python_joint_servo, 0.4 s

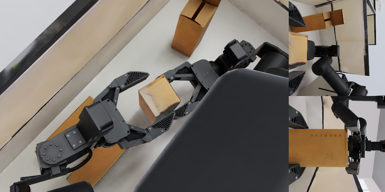R joints 34 -22 5 -97 -26 -37 73, 203 -79 163, 24 96 14, 97 -24 0, 66. L joints 2 26 -28 -144 -1 41 -73, 201 -83 265, -22 -91 -35, -97 24 -1, 90. Camera 148 27 856, 13 -14 -98, -73 -68 0
right.servo_j([0.596, -0.380, 0.089, -1.695, -0.460, -0.642, 1.266])
right.gripper.move(0.066)
left.servo_j([0.035, 0.460, -0.492, -2.506, -0.025, 0.711, -1.283])
left.gripper.move(0.090)

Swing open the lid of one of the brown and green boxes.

right.gripper.move(0.056)
left.servo_j([0.015, 0.436, -0.552, -2.478, -0.053, 0.711, -1.262])
left.gripper.move(0.074)
